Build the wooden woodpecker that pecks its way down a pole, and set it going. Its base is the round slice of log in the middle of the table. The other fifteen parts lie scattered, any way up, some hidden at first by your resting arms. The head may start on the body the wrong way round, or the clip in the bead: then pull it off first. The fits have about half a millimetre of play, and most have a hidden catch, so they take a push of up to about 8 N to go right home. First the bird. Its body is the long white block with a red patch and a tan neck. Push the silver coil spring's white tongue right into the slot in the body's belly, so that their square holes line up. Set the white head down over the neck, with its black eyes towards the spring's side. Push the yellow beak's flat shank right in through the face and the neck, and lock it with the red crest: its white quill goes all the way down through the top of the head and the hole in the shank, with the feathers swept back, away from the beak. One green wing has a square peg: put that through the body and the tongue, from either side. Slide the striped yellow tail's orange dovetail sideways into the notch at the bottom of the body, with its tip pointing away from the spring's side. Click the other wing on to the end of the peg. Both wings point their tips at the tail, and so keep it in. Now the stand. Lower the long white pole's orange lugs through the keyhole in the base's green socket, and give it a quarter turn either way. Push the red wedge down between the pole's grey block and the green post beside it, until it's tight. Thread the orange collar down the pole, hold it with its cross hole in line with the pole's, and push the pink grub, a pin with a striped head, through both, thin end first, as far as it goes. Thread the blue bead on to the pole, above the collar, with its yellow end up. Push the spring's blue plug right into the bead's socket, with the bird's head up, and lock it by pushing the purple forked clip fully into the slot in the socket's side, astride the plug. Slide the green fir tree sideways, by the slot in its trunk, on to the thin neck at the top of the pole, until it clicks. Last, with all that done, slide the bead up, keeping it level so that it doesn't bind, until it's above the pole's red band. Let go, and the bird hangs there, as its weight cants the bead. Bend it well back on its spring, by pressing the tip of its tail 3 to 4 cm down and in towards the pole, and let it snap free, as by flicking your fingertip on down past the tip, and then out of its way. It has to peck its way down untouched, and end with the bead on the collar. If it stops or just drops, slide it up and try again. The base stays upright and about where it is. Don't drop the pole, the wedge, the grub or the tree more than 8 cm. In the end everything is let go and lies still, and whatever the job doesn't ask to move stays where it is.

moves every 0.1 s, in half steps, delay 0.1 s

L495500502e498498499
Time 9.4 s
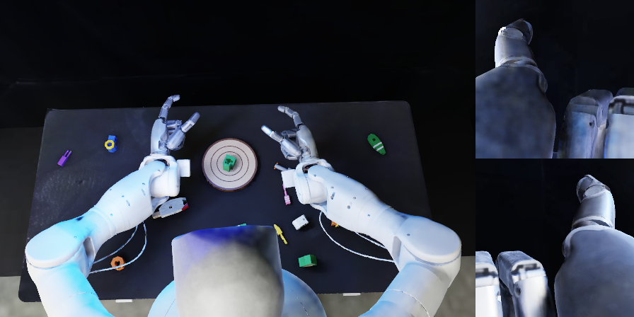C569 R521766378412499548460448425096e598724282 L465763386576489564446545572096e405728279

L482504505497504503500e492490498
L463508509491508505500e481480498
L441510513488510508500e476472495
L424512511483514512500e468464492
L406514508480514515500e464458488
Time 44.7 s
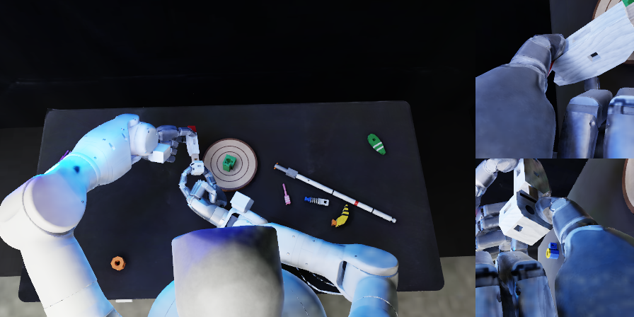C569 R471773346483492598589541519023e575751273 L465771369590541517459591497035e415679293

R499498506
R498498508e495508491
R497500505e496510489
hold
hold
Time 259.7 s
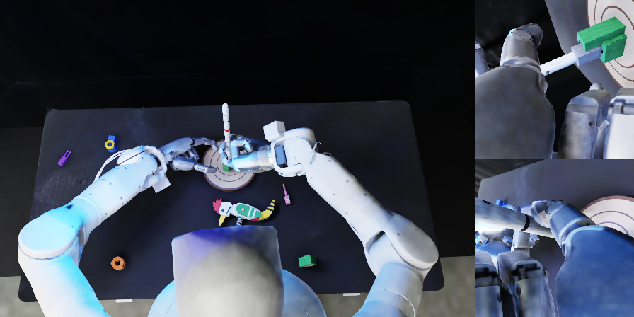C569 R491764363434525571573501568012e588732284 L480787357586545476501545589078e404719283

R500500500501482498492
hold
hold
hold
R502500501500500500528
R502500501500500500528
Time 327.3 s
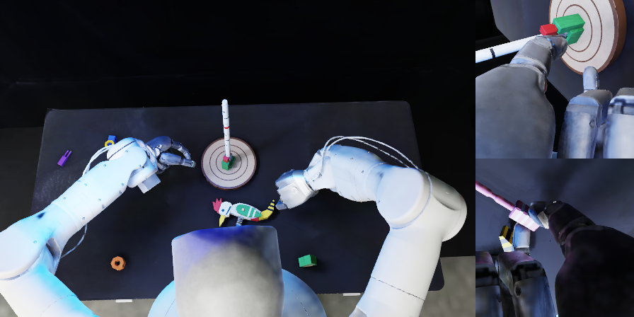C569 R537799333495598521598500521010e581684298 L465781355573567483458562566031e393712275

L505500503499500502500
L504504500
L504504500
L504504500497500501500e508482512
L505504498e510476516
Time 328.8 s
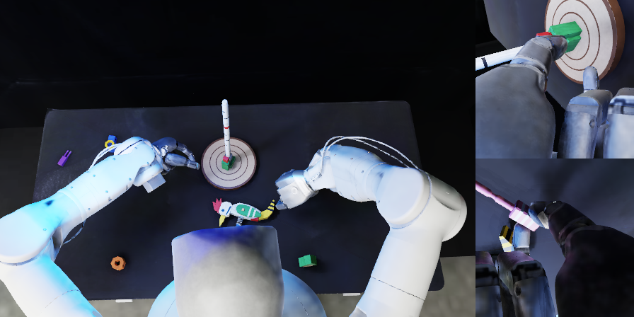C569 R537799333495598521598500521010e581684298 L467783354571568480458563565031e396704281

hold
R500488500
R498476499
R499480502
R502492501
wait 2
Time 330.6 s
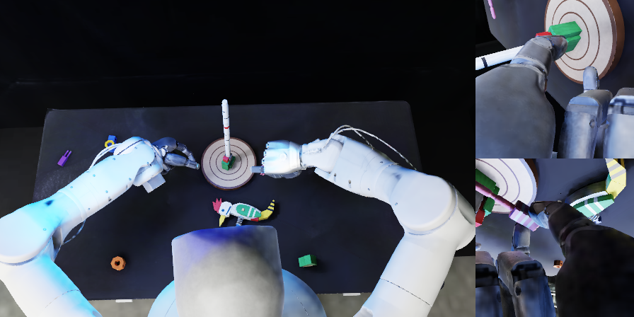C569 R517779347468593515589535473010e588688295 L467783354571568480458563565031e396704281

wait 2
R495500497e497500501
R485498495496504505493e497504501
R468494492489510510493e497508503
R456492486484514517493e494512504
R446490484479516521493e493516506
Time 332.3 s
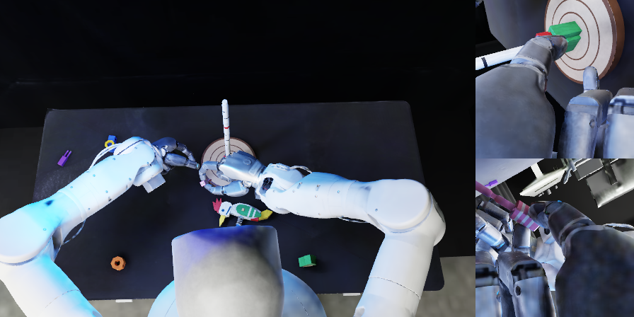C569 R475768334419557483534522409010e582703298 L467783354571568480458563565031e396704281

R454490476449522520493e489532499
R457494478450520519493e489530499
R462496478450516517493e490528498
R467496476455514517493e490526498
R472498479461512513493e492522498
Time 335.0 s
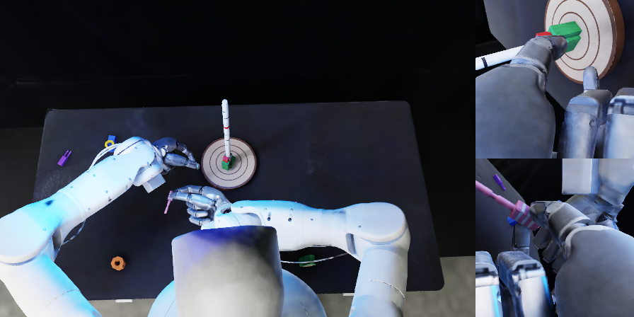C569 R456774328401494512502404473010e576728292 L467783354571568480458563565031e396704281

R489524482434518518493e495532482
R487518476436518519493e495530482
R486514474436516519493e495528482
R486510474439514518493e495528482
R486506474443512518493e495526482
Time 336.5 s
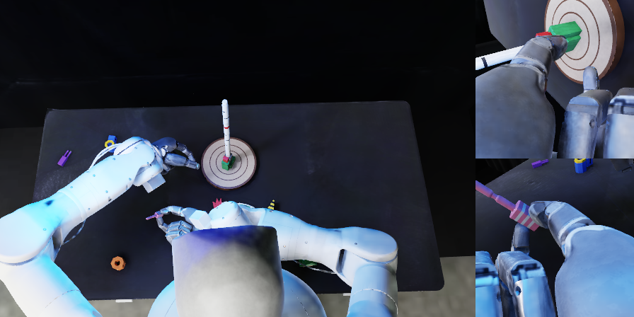C569 R448778316413495549543447573010e573744282 L467783354571568480458563565031e396704281

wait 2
R502504505498502499493e500500500
R511510523492510498493e502498501
R525518547485518495493e504496502
R536524565481526493493e505494504
R545530575477532494493e506492505
R554534580472534494493e506492505
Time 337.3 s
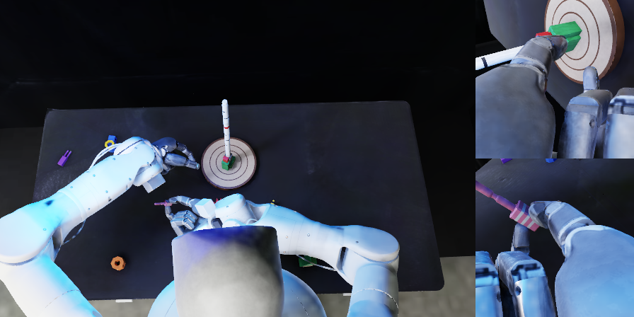C569 R454783326422506562553455572010e574743283 L467783354571568480458563565031e396704281

R561534579471534496493e507492503
R561532572471534496493e507492503
R558530562474532495493e506492505
R550524549478526496493e505492504
R541518536481520498493e505494503
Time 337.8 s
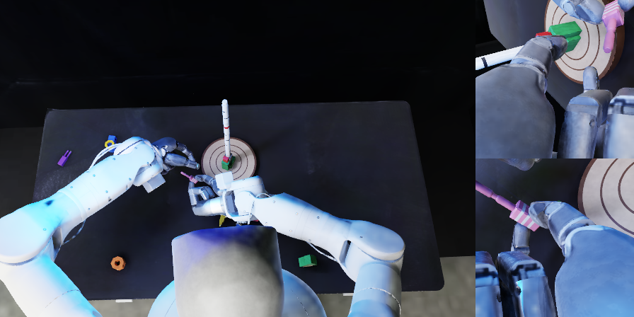C569 R469792345444528578572471562010e575741284 L467783354571568480458563565031e396704281

R526510521490512498493e504498502
R509504509e502500501
hold
hold
hold
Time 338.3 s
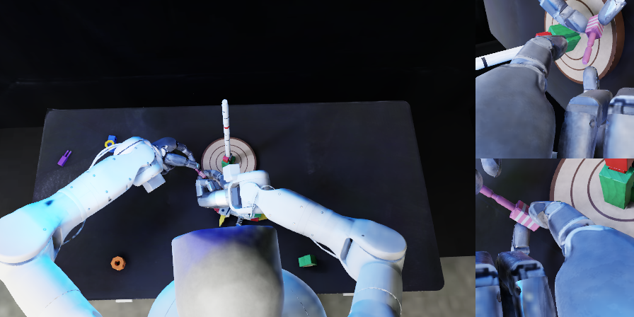C569 R474794349450534580577474559010e576741284 L467783354571568480458563565031e396704281

hold
R501500498490506508493e502504496
R504498495468518523493e506512487
R509496495454526534493e509516480
R508496497465520528493e508514484
R503498499486508511493e503506493
hold
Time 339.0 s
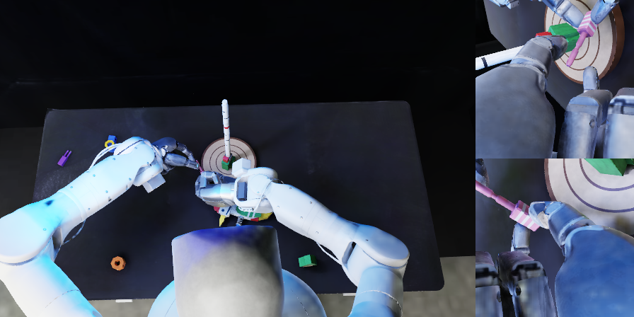C569 R475793348454545576587505549010e577743281 L467783354571568480458563565031e397704281

hold
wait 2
L504504500499504497490
L508506502501506494490
L511506501501506494500
L506504501502506496500
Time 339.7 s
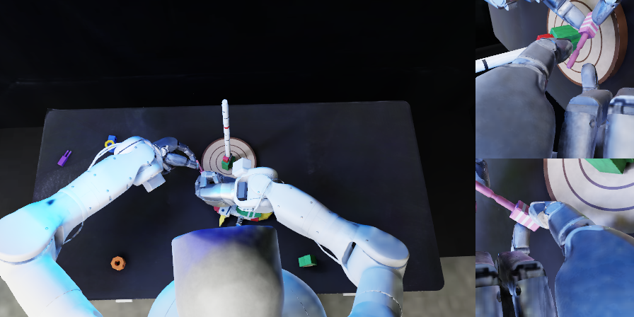C569 R475793348454546576587506549010e577743281 L468784354572566479461564566021e397705282

L504504500e507486510
L505506498e508484510
L507502499
L505504498
L505506498
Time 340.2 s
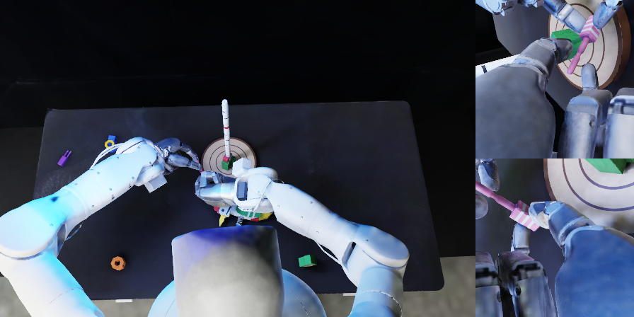C569 R475793348454546576587506549010e577743281 L470785354573565478463564567021e399704283

L505506498
L505504498
L505504498e507488508
L505506498e508486510
L504502502
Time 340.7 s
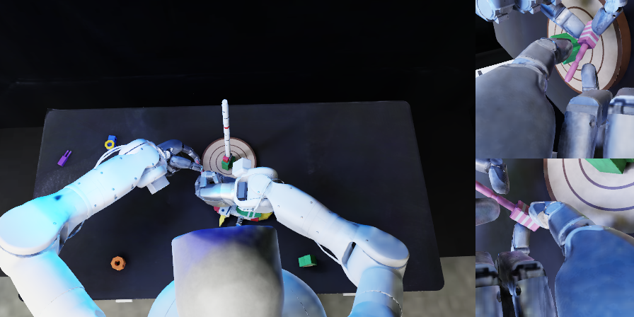C569 R475793348454546576587506549010e577743281 L471786354573565477463564567021e400703284

L503502499
L505504498
L505504498
hold
Le505492504
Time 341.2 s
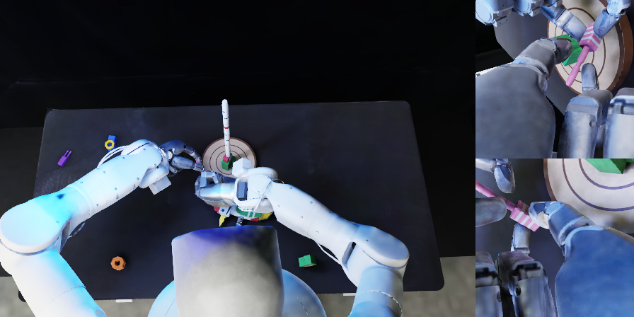C569 R475793348454546576587506549010e577743281 L472787354573565478463564567021e401703285

Le505492504
hold
hold
hold
hold
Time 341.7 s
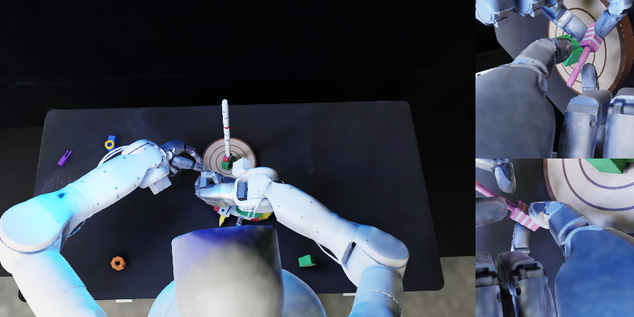C569 R475793348454546576587506549010e577743281 L472787354573565478463564567021e401702285

hold
L500500500501498498480
L500500500501498498480
hold
hold
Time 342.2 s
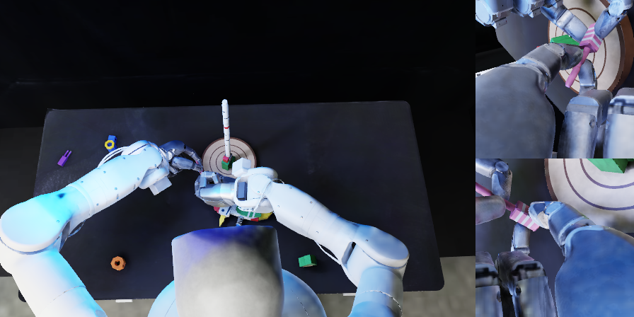C569 R475793348454546576587506549010e577743281 L472787353573565478463564567003e401702285

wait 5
R502500501500502500520
R502500501500502500520
R502500501500500500513
R499500497
hold
hold
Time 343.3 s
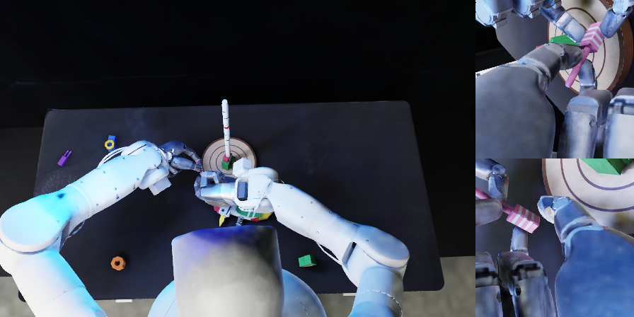C569 R475793348455546577587506548025e578743280 L472787353573565478463564567003e401702285

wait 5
R504494491 L503498497496500498500
R510488483502500501500 L506494492493500497500
R514490480504500502500 L507492490493500497500
R514490480e518516471 L505492489493500497500
R514488480e516518470 L505492489493500497500
R514490478503500499500 L507492490495500497500e503484503
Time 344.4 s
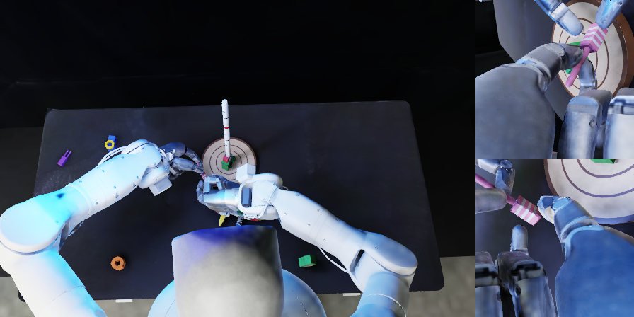C569 R477790343454544577587506549025e582745277 L474785351575561474465569563003e401701285

R510494487 L505494494497500497500e505482504
R511494485505500503510 L504492495495500496500
R514492480507500503510 L506492492493498497500
R515492481507500503505 L507492490495498497500
R514490480509500504500e520510472 L505492489495500496500
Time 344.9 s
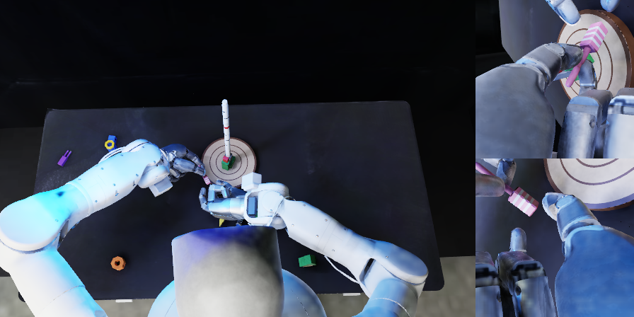C569 R481787338453539579587505549034e587745272 L475784348577558472467573559003e401699286

R514492478509500504500e519510469 L504492491494500495500
R514492478507498503500 L506492492493500497500e506482505
R511494485505500503500 L505494494495500497500e507480508
R512494483507500503500 L507492494497500497500
R514490480507500503500 L507492490495498497500
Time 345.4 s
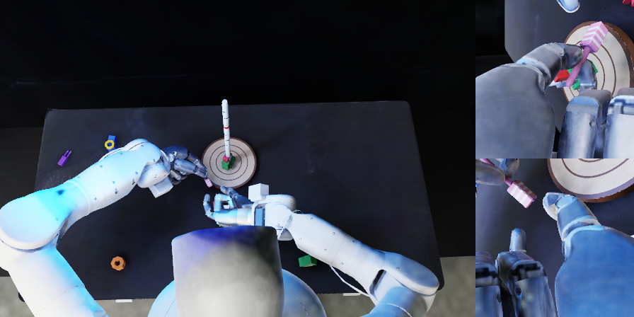C569 R484785333451531581586505550035e593746266 L477782346578553469469578555003e401696286

R514492478507500503500 L505492489493498497500
R514492480507498503500 L504492491494500495500
R514492478507500503500 L504492491493500497500e506484505
R514490478507500503500 L506492492495500497500e508480506
R514492480505500503500 L508490493495500496500
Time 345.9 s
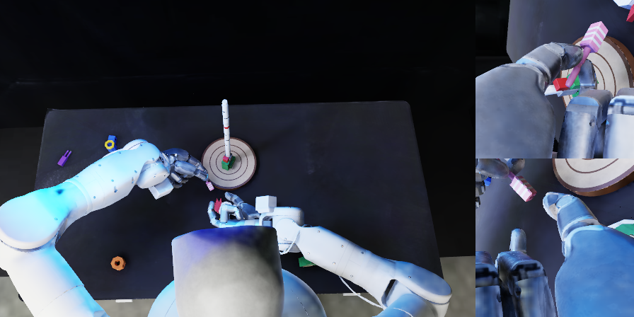C569 R487782327449523583586504551035e598744261 L478780343580549466471582550003e401695286

R513492482507500503500 L507492490494498495500
R514492480509498504500 L505492489493498497500
R514490478509498504500 L505492489493500497500
R514490480509500504500 L507492490493500497500e508484506
R514492480509500504500 L507492490493500497500e510480507
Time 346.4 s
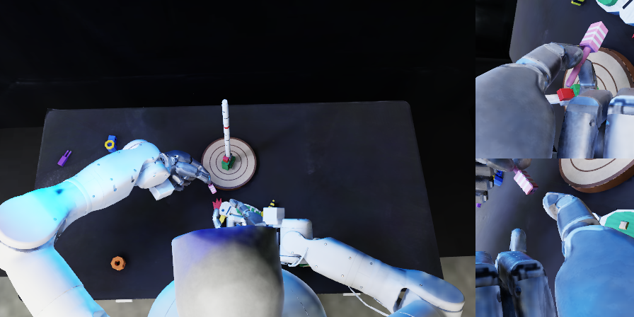C569 R491779321448515584585503552035e603742257 L480778340582544464474586544003e401693286

R513492482509500504500 L508490493495500496500
R508494488505500503500 L505494494
R505494494507500503500 L504494491495500497500
R505492494511500505500 L507490490491498496500
R503494493509498504500 L507490490494498495500e507484503
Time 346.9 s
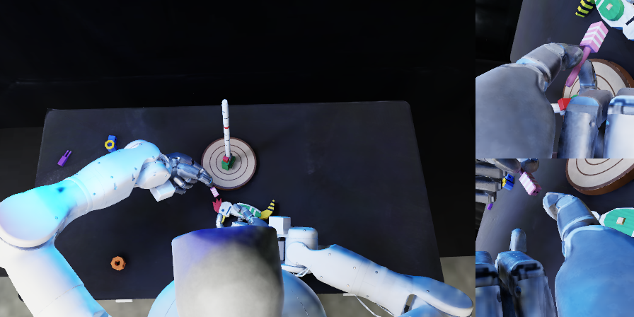C569 R493777317447506585585502553035e606740254 L481776338583539462476589539003e403691287

R503494495509498504500 L505492489494500495500e510480507
R504494495509500504500 L507492490493500497500
R504496495507500503500 L506492492495500497500
L504496495
R498500504 L503496497499500497500
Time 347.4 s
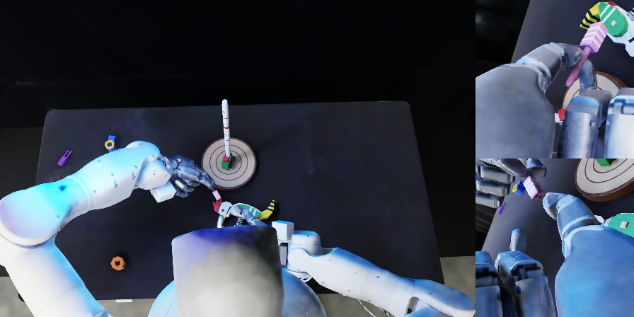C569 R494775316446497584584501554035e607740252 L483774335585535460479592534002e404688288

R497498507502500501500 L503494495497500497500e509486504
R494498508 L503494495496498498500e511482505
R494498508504500502500 L504494495496500498500
R497500507 L504496495
R497498505 L504498495496500498500
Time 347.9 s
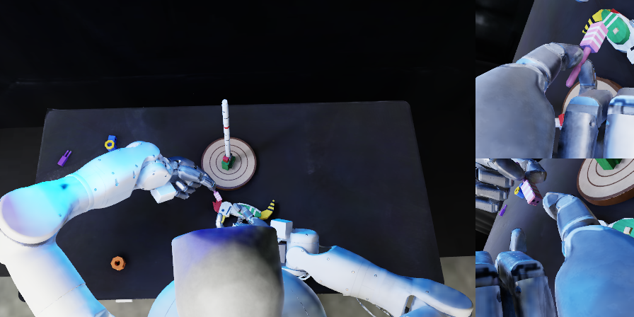C569 R493775317446495584584501554035e606741253 L484773334585532459480593531002e405686288

R495498506 L503496497
R495500506502500501500 L502496496496498498500e509488504
R497500507 L502496496e511486505
R497498507 L504496495499500497500
R495498506502500501500 L504496495
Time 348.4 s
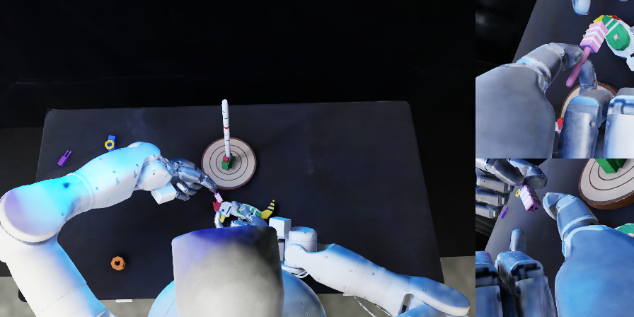C569 R492775319446494584584501554035e605742254 L484773333586530459481594528002e406685289

R497498507 L503496497496500498500
R497498507504500502500 L503496497
R497500505 L503496495496500498500
Le509490504
Le509490504
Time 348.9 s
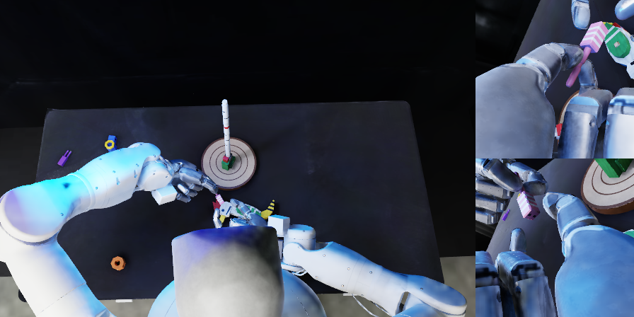C569 R491775320446492584584500554035e604742255 L485772331587527458482595525002e406684289

hold
hold
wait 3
R494500504501500498491
R490500507502500496491
R491502505
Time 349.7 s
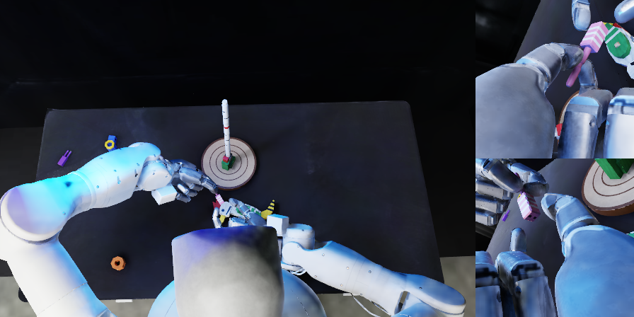C569 R491775321446492584584499554030e603743255 L485772331587527458483595525002e407683289

R491504505502500496500
R493502506
R495500506
R497500507
R497500505
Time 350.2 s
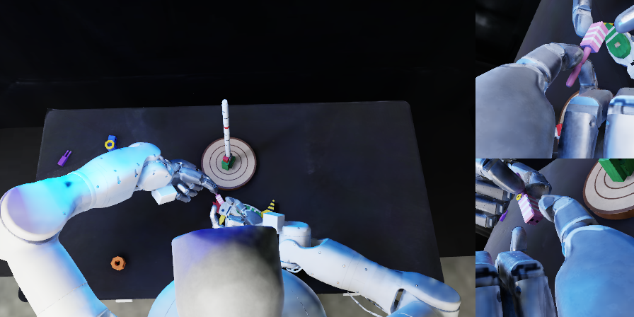C569 R489775323446492584584497554028e602744257 L485772331587527458483595525002e407683289

R497500505
R497500507
R497500507
R497500507
R497502505
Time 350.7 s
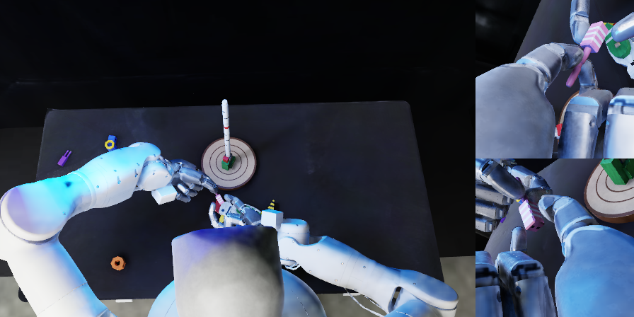C569 R488775324446492584584497554028e601744257 L485772331587527458483595525002e407683289

R497500505
R495500506
R496500505
hold
hold
